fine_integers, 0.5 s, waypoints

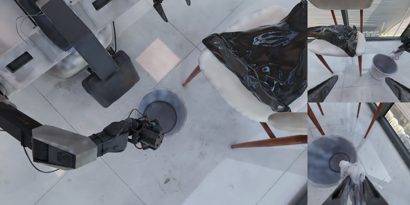R 400 -8 357, 32 19 -93, 90 -38 23, 21. L 141 329 518, 71 -3 -70, -3 -100 1, 95. Camera 418 -17 1253, -12 11 -99, 66 75 0
40012,-776,35749,25231,17405,5907,2139,14120,32937,51792,28769,-369,12028,9460

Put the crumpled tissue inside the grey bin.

37533,5946,36875,25083,17501,7118,0,14120,32937,51792,28769,-369,12028,9460
